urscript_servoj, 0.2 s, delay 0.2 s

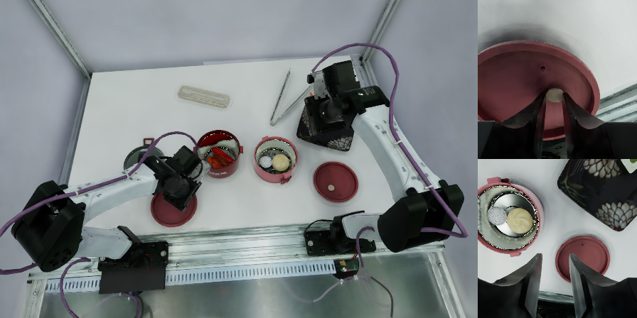R joints 9 75 71 -57 -2 -1, 286 -251 204, 49 11 -87, 19 -98 -1, 34. L joints -44 78 39 -42 0 -7, 143 163 38, 12 -12 -98, -61 -79 2, 20. Camera -151 -8 888, 46 -2 -89, -7 -100 -2
servoj([0.1647, 1.3051, 1.2384, -0.9889, -0.0341, -0.0136]) # right
rq_move(160) # right
servoj([-0.7707, 1.3636, 0.6840, -0.7303, -0.0015, -0.1144]) # left
rq_move(198) # left

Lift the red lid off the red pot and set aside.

servoj([0.1662, 1.3223, 1.2495, -0.9999, -0.0166, -0.0064]) # right
rq_move(158) # right
servoj([-0.7622, 1.4282, 0.6285, -0.5526, -0.0278, -0.1199]) # left
rq_move(255) # left
